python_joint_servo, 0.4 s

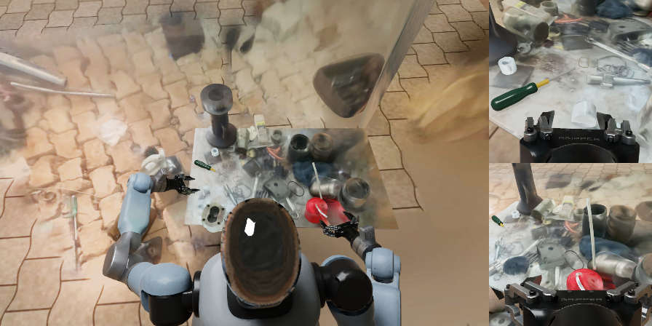R joints -111 77 72 136 19 -34 -39, 295 -327 255, 77 23 -59, 27 -96 -3, 104. L joints 28 -53 -5 -56 -5 4 67, 565 237 84, 28 -68 -68, -93 -38 0, 65. Camera -104 27 1370, 51 -2 -86, -7 -100 -2
right.servo_j([-1.943, 1.349, 1.262, 2.371, 0.327, -0.585, -0.688])
right.gripper.move(0.104)
left.servo_j([0.488, -0.923, -0.080, -0.981, -0.086, 0.068, 1.164])
left.gripper.move(0.065)

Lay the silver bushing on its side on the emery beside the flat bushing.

left.servo_j([0.470, -0.936, -0.039, -0.917, -0.067, -0.044, 1.213])
left.gripper.move(0.067)
